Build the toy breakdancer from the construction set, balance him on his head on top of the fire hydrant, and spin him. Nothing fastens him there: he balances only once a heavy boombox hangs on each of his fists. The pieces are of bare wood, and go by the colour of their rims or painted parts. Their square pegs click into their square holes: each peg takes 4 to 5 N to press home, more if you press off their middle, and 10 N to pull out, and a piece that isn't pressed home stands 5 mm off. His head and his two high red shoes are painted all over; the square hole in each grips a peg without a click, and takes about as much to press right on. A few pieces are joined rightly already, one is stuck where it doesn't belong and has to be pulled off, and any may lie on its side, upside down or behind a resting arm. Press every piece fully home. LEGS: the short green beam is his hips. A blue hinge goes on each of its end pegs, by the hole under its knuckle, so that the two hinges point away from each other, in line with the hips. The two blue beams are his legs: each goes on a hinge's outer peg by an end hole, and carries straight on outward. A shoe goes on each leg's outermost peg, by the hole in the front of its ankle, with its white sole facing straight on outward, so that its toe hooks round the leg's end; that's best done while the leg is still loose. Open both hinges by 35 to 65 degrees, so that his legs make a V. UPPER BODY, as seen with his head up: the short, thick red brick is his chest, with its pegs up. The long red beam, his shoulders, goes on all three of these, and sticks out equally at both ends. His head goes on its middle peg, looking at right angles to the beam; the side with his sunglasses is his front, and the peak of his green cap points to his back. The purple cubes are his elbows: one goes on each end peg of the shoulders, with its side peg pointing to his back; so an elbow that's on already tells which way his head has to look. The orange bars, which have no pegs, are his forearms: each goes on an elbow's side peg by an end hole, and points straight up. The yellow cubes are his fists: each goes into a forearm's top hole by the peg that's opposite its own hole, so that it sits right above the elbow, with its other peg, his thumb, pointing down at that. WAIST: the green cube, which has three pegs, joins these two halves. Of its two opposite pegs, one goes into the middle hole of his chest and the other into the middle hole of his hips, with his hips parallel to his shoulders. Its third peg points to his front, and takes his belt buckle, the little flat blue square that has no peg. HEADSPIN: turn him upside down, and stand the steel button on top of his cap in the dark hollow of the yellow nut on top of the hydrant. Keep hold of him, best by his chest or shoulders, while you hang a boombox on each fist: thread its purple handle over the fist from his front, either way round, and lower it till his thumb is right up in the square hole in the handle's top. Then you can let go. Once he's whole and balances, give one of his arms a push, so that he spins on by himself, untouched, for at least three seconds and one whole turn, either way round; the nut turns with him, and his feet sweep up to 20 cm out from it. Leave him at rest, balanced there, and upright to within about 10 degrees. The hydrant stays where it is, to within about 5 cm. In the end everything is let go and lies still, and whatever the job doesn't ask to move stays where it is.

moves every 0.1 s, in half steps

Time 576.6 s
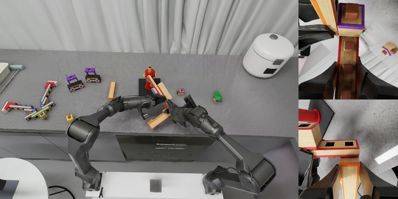C556 R526689356464580548555560442031 L521683369597508521480575563031

R507534502493500493490 L522430454502518479490
R507534502493500493490 L522430454500518480490
R507534502492502494490 L524430452500518480490
R507534502492502494490 L522430454500518480490
R507534502492500494490 L522430454500518480490
R507534502492502494490 L522430454500518480490
R507534502492502494490 L522430454500518480490
R506534500490502493490 L524430452500518480490
R507534499490502493490 L524430452500518480490
R507534499492502494490 L524430452500518480490
R504526499493500496490 L518446461500514483490
R503520497494500497490 L515458469500512489490
R503520497494500497490 L515460469500512489490
R503516497 L512468475499510490490
R501512496496500499490 L509476480499508493490
R501508496 L506480483500506494490
R500506494497500500490 L506484486499506496490
R500504494 L503488489500504497490
R500502494 L503494492
R500500494499500501490 L500498494499502499490
R499498493 L500502497499502501490
R499498493
